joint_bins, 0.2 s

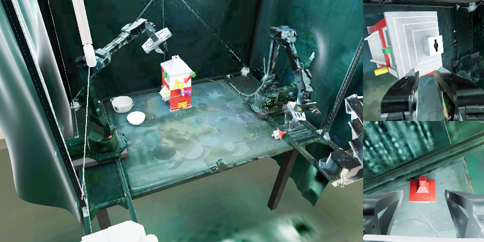R joints 85 -5 42 -9 55 -64, -259 -416 83, 5 10 -99, -90 43 0, 54. L joints 31 -3 -11 -2 66 -60, 222 68 366, 27 -55 -79, -9 -83 54, 20. Camera -1021 484 936, 73 -30 -62, -38 -93 0

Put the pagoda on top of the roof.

128 129 129 128 126 128 254 128 128 128 128 128 128 96
